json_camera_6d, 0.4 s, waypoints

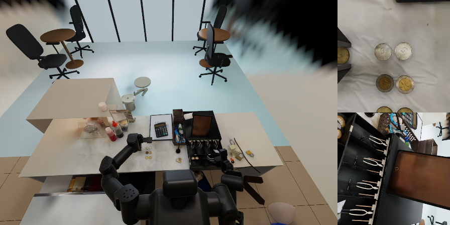R 351 331 1130, -26 -26 93, 95 -25 19, 107. L -267 334 1319, 0 64 77, 5 77 -64, 25. Camera 1243, 0 -64 -77
{"right": {"position": [0.351, 0.331, 1.130], "rotation": [-0.179, -0.932, -0.315, 0.949, -0.248, 0.194], "gripper": 0.107}, "left": {"position": [-0.267, 0.334, 1.319], "rotation": [0.999, -0.041, 0.030, 0.050, 0.767, -0.640], "gripper": 0.025}}

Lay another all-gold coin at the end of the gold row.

{"right": {"position": [0.351, 0.331, 1.130], "rotation": [-0.179, -0.932, -0.315, 0.949, -0.248, 0.194], "gripper": 0.107}, "left": {"position": [-0.268, 0.312, 1.293], "rotation": [0.999, -0.040, 0.027, 0.048, 0.769, -0.638], "gripper": 0.020}}
